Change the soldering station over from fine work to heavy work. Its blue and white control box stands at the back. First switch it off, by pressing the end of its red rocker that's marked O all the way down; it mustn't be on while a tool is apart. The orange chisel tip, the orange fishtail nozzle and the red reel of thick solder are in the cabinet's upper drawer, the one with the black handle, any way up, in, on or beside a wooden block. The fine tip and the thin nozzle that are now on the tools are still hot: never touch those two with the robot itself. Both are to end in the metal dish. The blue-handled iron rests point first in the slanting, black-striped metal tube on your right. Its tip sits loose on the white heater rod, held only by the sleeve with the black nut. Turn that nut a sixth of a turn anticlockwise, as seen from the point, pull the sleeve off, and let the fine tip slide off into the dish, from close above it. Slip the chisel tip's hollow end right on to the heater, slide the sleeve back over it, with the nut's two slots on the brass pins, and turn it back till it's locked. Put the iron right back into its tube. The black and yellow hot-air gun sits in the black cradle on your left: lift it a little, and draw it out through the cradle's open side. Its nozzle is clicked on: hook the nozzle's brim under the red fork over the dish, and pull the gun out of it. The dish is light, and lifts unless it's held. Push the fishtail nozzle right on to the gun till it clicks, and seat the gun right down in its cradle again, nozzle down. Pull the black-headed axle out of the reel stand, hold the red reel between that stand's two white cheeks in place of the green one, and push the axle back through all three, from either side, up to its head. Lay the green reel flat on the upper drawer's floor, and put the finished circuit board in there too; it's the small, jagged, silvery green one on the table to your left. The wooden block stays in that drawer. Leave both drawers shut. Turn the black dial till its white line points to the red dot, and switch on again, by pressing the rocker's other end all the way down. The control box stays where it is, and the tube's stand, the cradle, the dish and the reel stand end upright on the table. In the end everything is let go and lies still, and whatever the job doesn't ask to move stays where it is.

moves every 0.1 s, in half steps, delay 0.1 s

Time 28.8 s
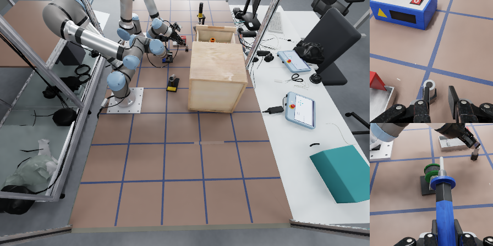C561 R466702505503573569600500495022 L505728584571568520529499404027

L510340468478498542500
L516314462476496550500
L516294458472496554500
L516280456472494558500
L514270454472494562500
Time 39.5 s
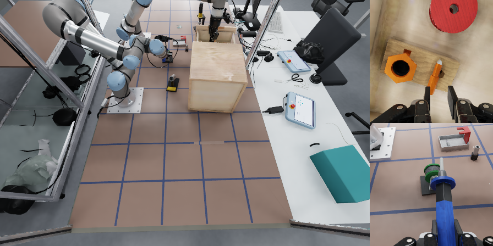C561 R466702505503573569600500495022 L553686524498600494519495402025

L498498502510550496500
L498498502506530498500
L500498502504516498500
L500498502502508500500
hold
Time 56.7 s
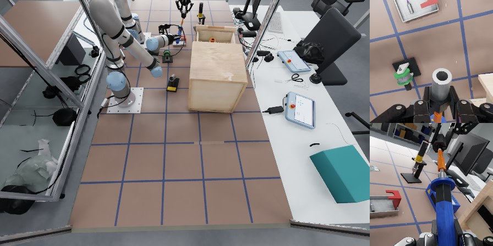C561 R494689545555531577580456460022 L501672582493598483598503479027

L496510474
L494512470
L494512470
L494514470
L496510478
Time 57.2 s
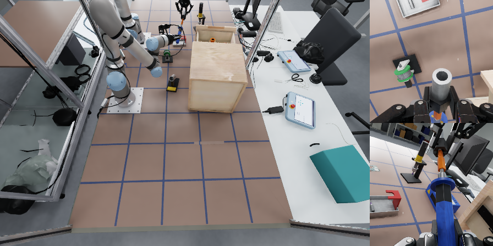C561 R494688545555531577580456460022 L500673578492598483598504479027

L498508484
L498506490
L500504494
L500502496
hold
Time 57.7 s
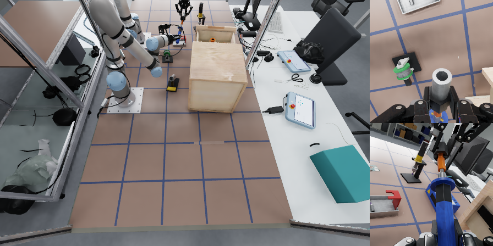C561 R494688545555531577580456460022 L500674576492598483598504479027

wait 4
L500500500
L498500498500498500490
L498502494
L498504490
L496504488
L496504486
L496506482
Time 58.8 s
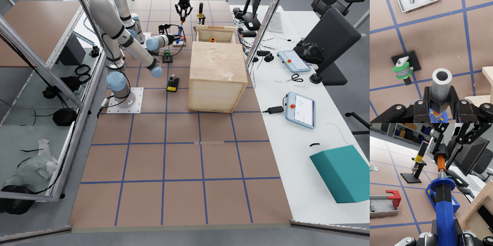C561 R494688545555531577580456460022 L500675575492598483598504480027

L494508480
L494510476
L494512474
L496510478
L496510478
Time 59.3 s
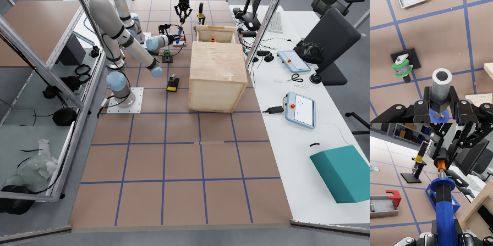C561 R494688545555531577580456460022 L499676572492598483598504480027

L496510476
L496508482
L496508480
L494510478
L496508482
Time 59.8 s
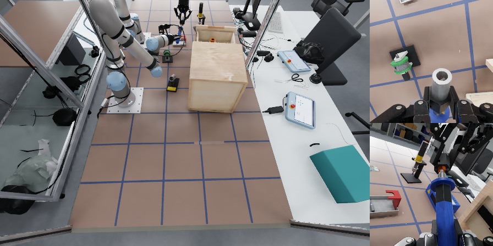C561 R494689545555531577580456460022 L498678568492598483598504480027

L496508480
L494510478
L494510478
L494510476
L496510478
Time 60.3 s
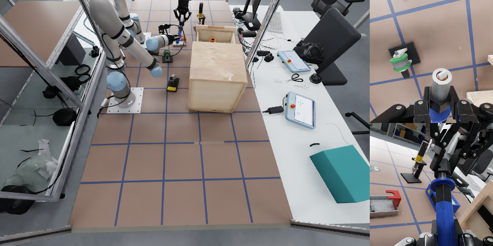C561 R494689545555531577580456460022 L497679565492598483598504480027

L496510480
L496508482
L496506484
L498504490
L498502494
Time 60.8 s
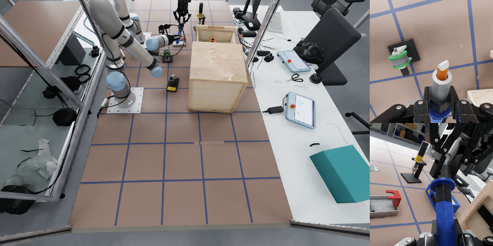C561 R494689545555531577580456460022 L497680562492598483598504480027

L500502496
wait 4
L500500500498504494490
L500500500496506486490
L502498498492514468490
L502498498488522452490
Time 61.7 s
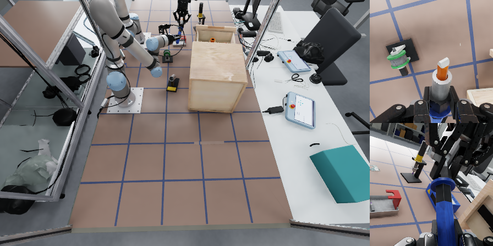C561 R494689545555531577581456460022 L497681562494598483598502479027

L504498498484528438490
L504498498482532430490
L504496498482534424490
L504496498482536422490
L502494498482536420490
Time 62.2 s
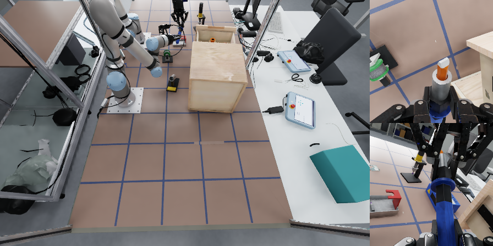C561 R494689545555531577580456460022 L498681562521594474590471467027

L502494496482536420490
L502494496482536422490
L502494496482536422490
L500494498486530434490
L498494498488524446490
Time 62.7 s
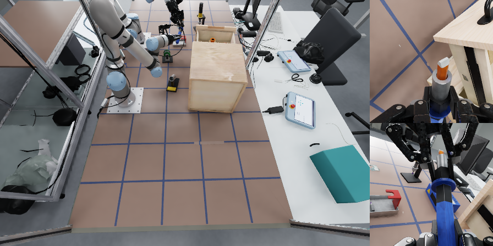C561 R494689545555531577580456460022 L498681561550576459563435457027

L496494498492516464490
L496496498496510478490
L498498500498506488490
L498498500500504494490
hold
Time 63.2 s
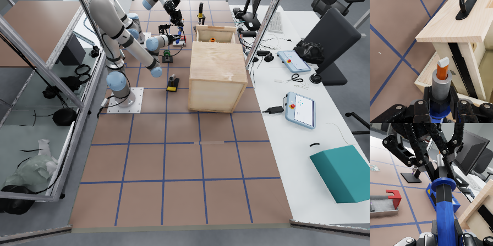C561 R494689545555531577581456460022 L498680561559564451546423455027

hold
hold
hold
hold
hold
L500500500500500500519
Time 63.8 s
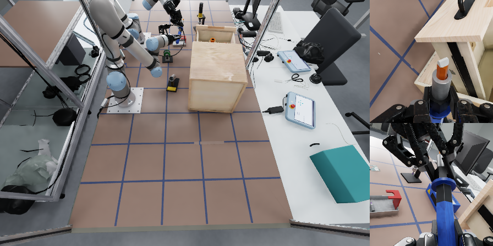C561 R494689545555531577581456460022 L498680561560563451545423455027

L500500500500500500519
L500500500500500500519
L500500500500500500519
L494492506500500500513
L486484512
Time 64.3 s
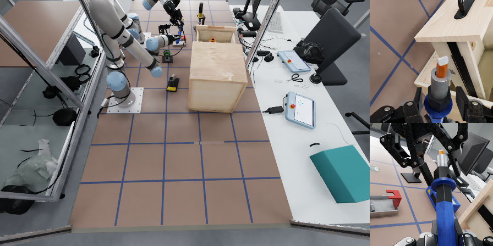C561 R494689545555531577581456460022 L498680561560563451545423455046

L472470524
L460456534
L472456558494494506519
L486460580490488512519
R502500492498500502490 L526478614482478522519
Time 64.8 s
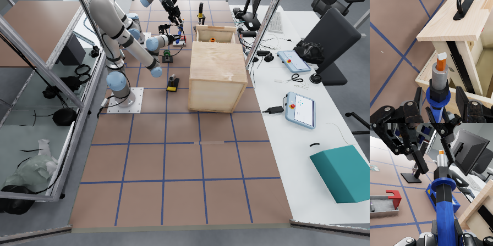C561 R494689545555531577580456460022 L494676565559564451546423456046

R502502484496500502490 L560494640476468530519
R504506442488500510490 L588508660470460538505
R508512402478500516490 L606516674468456542500
R510518356470500524490 L614520682466452544500
R512522320462498532490 L616524686466450546500
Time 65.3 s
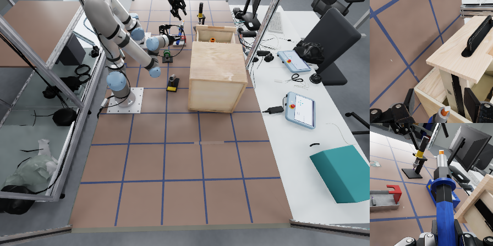C561 R495689540554536576582457462022 L503675585557567452564427474065

R510524296458498536490 L610524690466450546500
R506526282456498538490 L606526692466448546500
R496526274454498540490 L596526696466448546500
R490524264452498542490 L588526700468448546500
R474524258450498544490 L576528704468446544500
